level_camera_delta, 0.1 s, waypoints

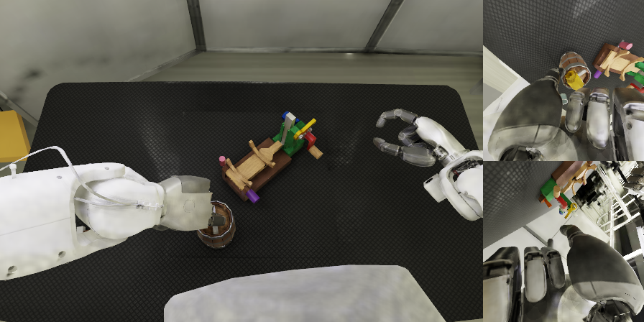R 303 640 367, -82 49 29, -32 2 -95, 30, tips -41 -78 199, -37 -113 198, -18 -77 99, 1 -78 93, 19 -85 82. L -86 637 178, -5 96 26, 96 -3 27, 37, tips -50 75 198, -47 120 199, -21 74 101, -1 77 95, 18 83 84. Camera 786, 0 91 42, 100 0 0

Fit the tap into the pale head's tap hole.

R500500500499500500502t500500500i500500500 L498498502500500500524t496493502i496510502l500500500
